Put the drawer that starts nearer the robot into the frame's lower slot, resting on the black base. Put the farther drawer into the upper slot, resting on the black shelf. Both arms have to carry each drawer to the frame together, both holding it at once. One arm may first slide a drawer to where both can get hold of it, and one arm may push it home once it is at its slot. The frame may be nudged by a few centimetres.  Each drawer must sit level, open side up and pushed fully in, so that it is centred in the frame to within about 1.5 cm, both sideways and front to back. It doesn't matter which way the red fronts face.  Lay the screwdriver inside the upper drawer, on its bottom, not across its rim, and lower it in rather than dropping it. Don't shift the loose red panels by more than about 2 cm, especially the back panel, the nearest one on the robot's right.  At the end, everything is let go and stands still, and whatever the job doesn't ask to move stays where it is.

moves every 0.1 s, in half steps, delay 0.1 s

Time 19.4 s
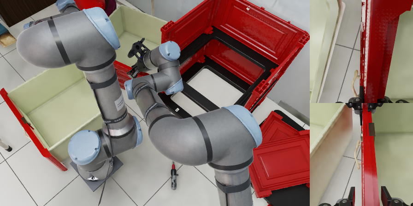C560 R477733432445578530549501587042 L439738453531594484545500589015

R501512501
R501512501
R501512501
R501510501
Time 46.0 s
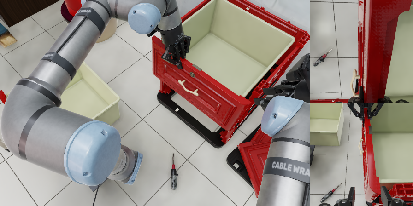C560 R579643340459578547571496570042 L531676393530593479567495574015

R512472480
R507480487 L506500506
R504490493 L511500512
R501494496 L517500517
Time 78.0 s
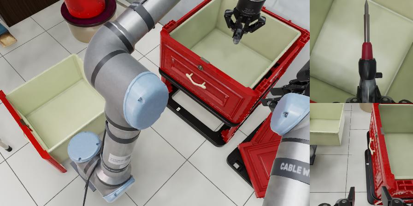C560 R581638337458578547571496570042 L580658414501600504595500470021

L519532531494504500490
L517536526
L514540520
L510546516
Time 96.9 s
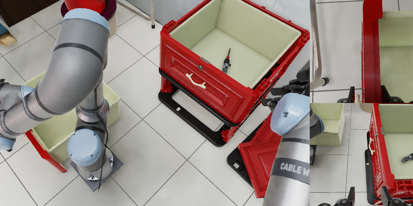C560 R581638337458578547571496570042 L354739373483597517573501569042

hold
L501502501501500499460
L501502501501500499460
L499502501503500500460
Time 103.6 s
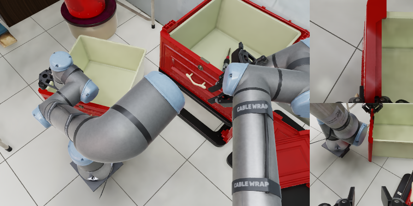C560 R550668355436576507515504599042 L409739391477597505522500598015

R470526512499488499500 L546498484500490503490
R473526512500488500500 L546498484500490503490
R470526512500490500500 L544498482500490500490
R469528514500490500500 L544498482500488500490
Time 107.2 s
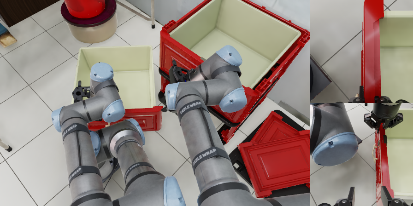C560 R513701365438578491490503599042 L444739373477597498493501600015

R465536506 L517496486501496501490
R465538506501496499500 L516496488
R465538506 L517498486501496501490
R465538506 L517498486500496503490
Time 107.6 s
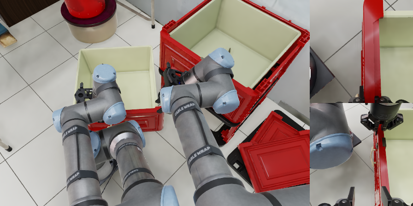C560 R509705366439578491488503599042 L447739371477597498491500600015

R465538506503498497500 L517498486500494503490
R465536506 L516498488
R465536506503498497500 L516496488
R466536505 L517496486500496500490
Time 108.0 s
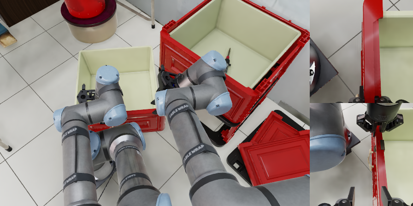C560 R504710367439579491487502599042 L449739370476597497489500599015

R467538507501496499500 L517496486
R467538507 L517496486
R467536507 L516496488500496500490
R470534507 L514496489
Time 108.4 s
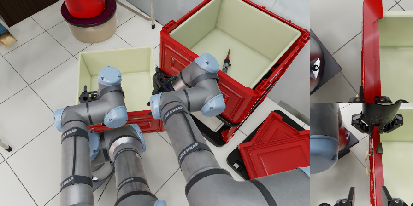C560 R500714368440579491486501599042 L451739368476597496488501599015

R470532507500496500500 L513496490
R474530505 L511496492
R476528504 L510496490501496501490
R479524504 L509496492
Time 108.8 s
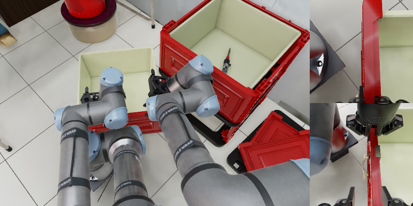C560 R497717369440579490485501599042 L453739366477597496486501599015

R482522504 L507496493
R483520503501498499500 L506496494
R484518504 L506498494
R486516503 L506496497
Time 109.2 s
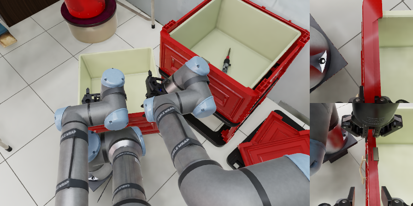C560 R495720369440579490484501599042 L454739365477597496485501599015

R489516503 L506496497
R489514503 L506496497
R490514501 L504498496
R490512501 L503498497
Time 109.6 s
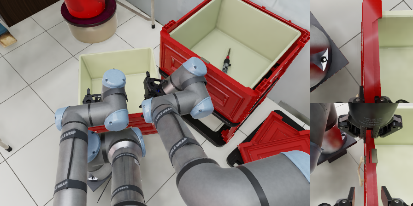C560 R493722369440580490483500599042 L455739365477597496485501599015

R490512501 L503498497501498501490
R493510501 L503496497
R493510501 L503496497
R494510500 L501496499
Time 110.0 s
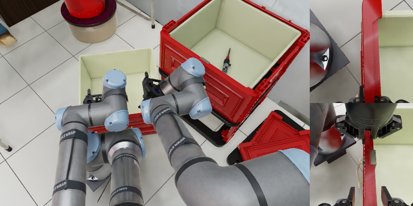C560 R492723370441580490483500599042 L455739364476597496485501599015

R494510500 L501496499
R494508500 L501498499
R494508500500498500500
R493508501 L501498499
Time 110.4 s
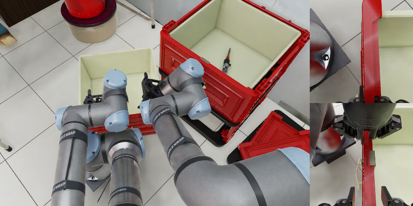C560 R491723370441580490483500599042 L455739364476597496484501599015

R493508501
R494508503 L501498499
R494506503 L501498499
R494506503
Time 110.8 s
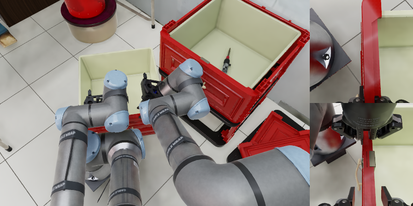C560 R491724370441580489483500599042 L456739364476597496484501599015

R494504503
R496504501
hold
hold
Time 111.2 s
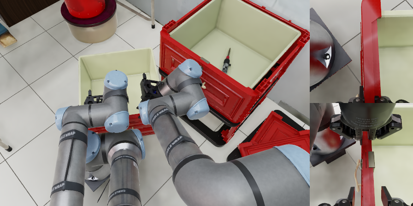C560 R490725370441580489483500598042 L456739364476597496484500599015

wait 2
R500512500
R499520499501500501500
R500528497
R500532497500500503500
R500532497
R500532497
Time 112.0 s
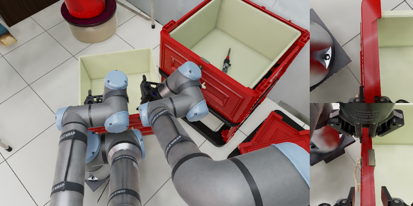C560 R490728370440579490483500598042 L456738364476597496484500599015

R500530497500500503500
R500526497
R501524499
R501522499500500503500
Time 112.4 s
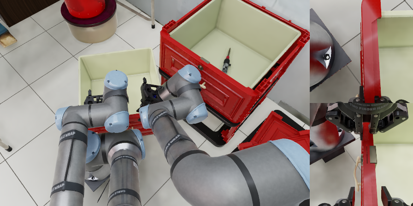C560 R489731370439579490483500598042 L456738364476597496484500599015

R501520499
R501518499
R501516499
R501512499
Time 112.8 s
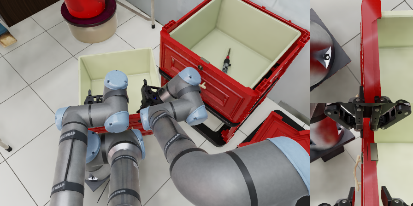C560 R489734370439578490483499598042 L456738364476597496484500599015

R501512499
R501510499
R501510499
R501510499
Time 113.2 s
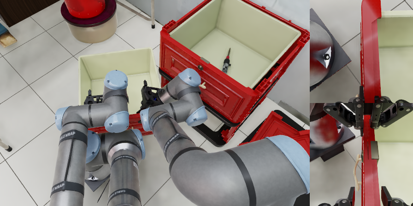C560 R489735369438578490483499598042 L456738364476597496484500599015

R501510499
R501510499
R501508499
R501508499
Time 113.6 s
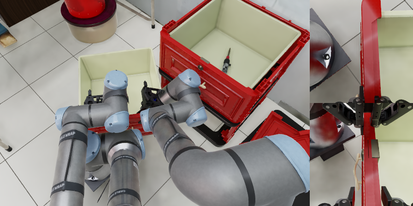C560 R489736369438578490483499598042 L456738364476597496484500599015

R501508499
R503508500
R503508500
R501508501
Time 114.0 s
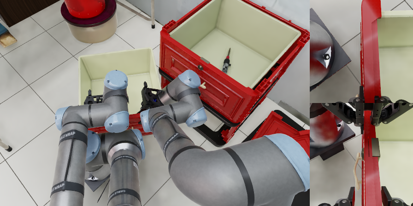C560 R489737369438578490483499598042 L456738364476597496484500599015

R500508500
R500506500
R501504499
hold
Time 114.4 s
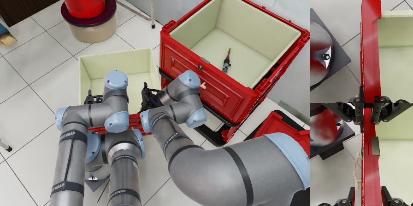C560 R489738369438578490483499598042 L456738364476597496484500599015

R501502499499500501460
R501502499499500501460
R500502500499500501460
R500500500
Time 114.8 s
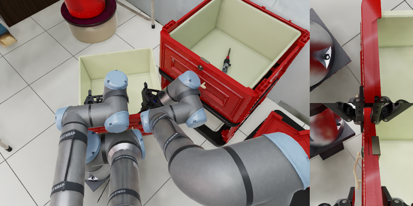C560 R489738369438578489483499598036 L456738364476597496484500599015

R500500500500500500470
R500498500500500500485
R501498501500500500485
R501498501500500500485
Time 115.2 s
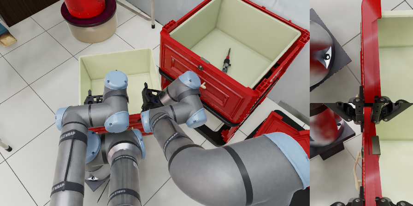C560 R490739369438578489482500598015 L456738364476597496484500599015

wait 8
R491484508 L491482508501498499490
R480468517504500501490 L481466515503498500490
R470452524 L473450521504496501490
R464440529506498503490 L466436525504496504490
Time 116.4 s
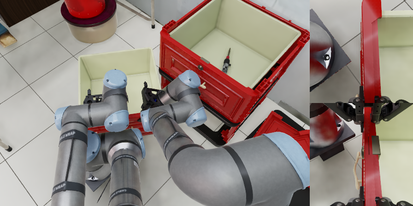C560 R489737370438578489482500598015 L455737364476597496484500599015

R458416532504498504490 L460412528503496506490
R454394533503496506490 L454390530501496504490
R457364533501496507490 L457360528500496506490
R458342532501494507490 L460338525500494506490
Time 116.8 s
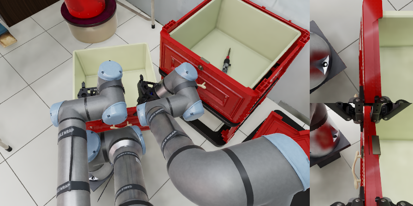C560 R484729373437577489482499598015 L451728367475597497482499598015

R468324525501492507490 L470320518501492507490
R478360518503494506490 L480356511501494507490
R486352514503494506490 L487352507503494506490
R494346508504492504490 L496346499503492506490
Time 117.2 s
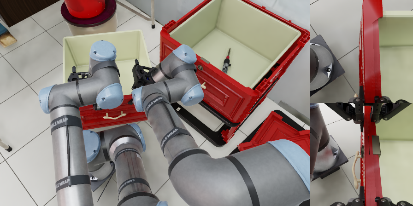C560 R480711377435575488479498598015 L447709370473596496480498598015

R500328506506492503490 L501328496504492504490
R501360504504494501490 L503362494503494503490
R507350499506494500490 L509356489504494501490
R510344493507494502490 L513350485506494500490
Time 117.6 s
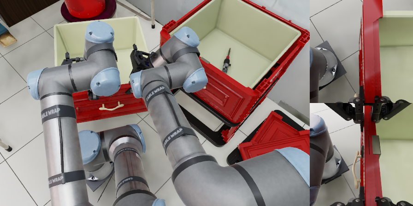C560 R480693378434574487477497597015 L447690370471596496477497597015

R519326488508494500490 L520336478507494499490
R516360488508494500490 L519368482507494499490
R521352485509494497490 L523362478507494499490
R526346478510496496490 L527358474507496496490
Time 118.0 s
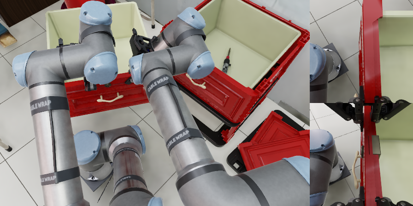C560 R481675377435574487474495596015 L448673368471596498475495597015

R532330472511496495490 L533344468509496494490
R527364476510498496490 L527376474507498496490
R534358469510500496490 L534372469509500494490
R542356465510502496490 L540370467509502494490
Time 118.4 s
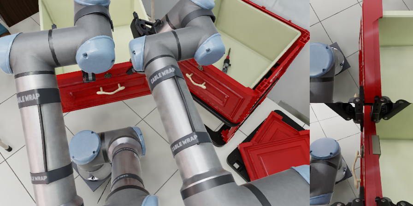C560 R485658374436576488473492596015 L452656365473596500473492596015

R546360464509502494490 L546374467509502494490
R549368464509504494490 L547380468509504494490
R547386465507504496490 L547398471507504496490
R546402470507506496490 L544412474504504496490
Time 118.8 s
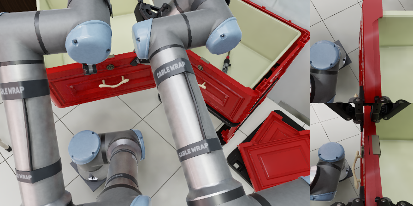C560 R490642370438578491473490596015 L457641361475597504474489596015

R544416471506506497490 L544426477503506497490
R546426473506506497490 L544434480503506497490
R546436475504506499490 L546444484501506499490
R546444478503506500490 L544450485501506499490
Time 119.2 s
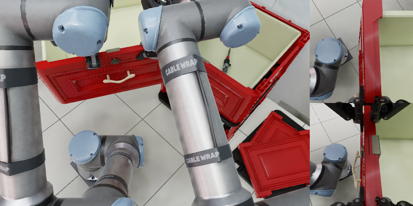C560 R495632367439579494475488596015 L462632358476597506476488596015

R546454481503506500490 L544458488501506499490
R544460482503506500490 L541464491500506500490
R536468485 L534472492
R537472487501506501490 L535476494501506501490
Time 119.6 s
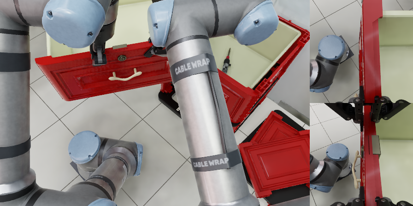C560 R501626364439579496478488597015 L467626357477597507478488597015

R537474487 L535478494
R533476488 L531480495500506503490
R534476486501506501490 L533478493499506501490
R536474485501506501490 L534478495499506501490
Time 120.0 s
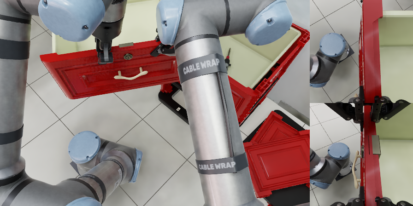C560 R505624363438579497480488597015 L472624356477597507481488597015

R538474485501508501490 L535478494499508501490
R531476486500506500490 L531482495499506501490
R533476485500508500490 L530482493497506500490
R533476482500508500490 L531480492497508500490
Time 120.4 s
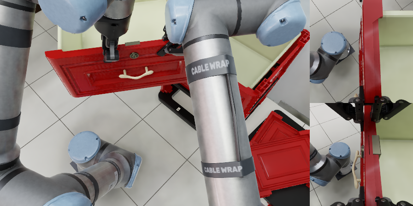C560 R509622361438578498483488598015 L476621356476597507483489598015

R534474481499510501490 L533480491497508500490
R537472478499510501490 L534478489497510500490
R537472478497510500490 L537478489497510500490
R539472477497510500490 L536478488497510500490
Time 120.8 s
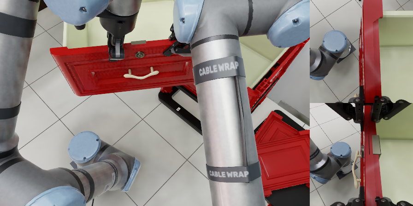C560 R513619359438578500486490599015 L480619355476597507487490599015

R534474478499510499490 L534480489497510500490
R532472475499510499490 L531480486496510499490
R530472474499512499490 L529478486496512499490
R530470471497512497490 L530478485494512497490
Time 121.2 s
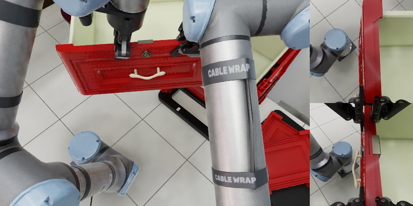C560 R518617357438579501490491599015 L484617354477597507491491599015

R529468469497512497490 L529478484494512497490
R530468468497514497490 L529478484494512497490
R529468467497514497490 L529478484494514497490
R529468467497514497490 L529478484494514497490
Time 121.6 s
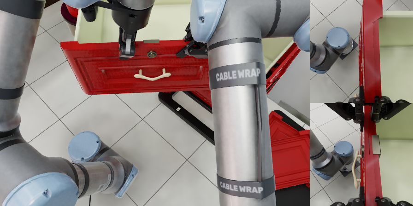C560 R521614353439579502496493600015 L487614352478597506496493600015

R529468467497514497490 L529478484494514497490
R525468465496514496490 L524478482493514496490
R520466464496514496490 L523478481493514496490
R518466464494514494490 L519478479492514494490
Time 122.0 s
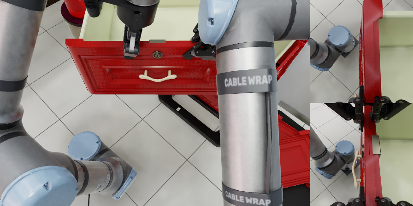C560 R525611349441580504501496600015 L491611350480598504502496600015

R516466462494514494490 L519478479492514494490
R515466461494516494490 L517478478492516494490
R515466461493516496490 L516478479492516494490
R515466461493516496490 L516478479492516494490
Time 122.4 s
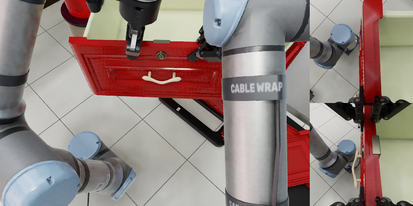C560 R527607345443582505507499600015 L493609348482598502508499600015

R512470466496514496490 L513482482494514494490
R508470465494514494490 L510482482494514494490
R503470463494514494490 L507482479493514493490
R499468462494514494490 L503482477492514494490
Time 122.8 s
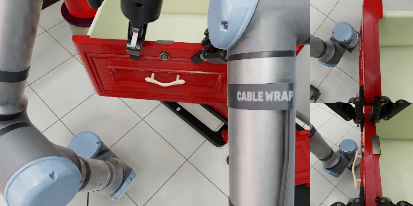C560 R528604341445583506514502599015 L495607345485599500514502599015

R498468460493514493490 L502482476492514494490
R496468459493514493490 L502482476490516493490
R496468459493516493490 L500482475490516493490
R496468459493516493490 L500482477490516493490
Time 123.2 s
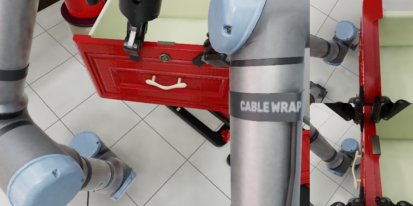C560 R528601336447585506520505598015 L495605343487599498520505598015

R492468460493516493490 L498482477490516493490
R489470460493516493490 L495484474490514493490
R487470460493514493490 L492484474490514493490
R485470459493514493490 L491486473490514493490
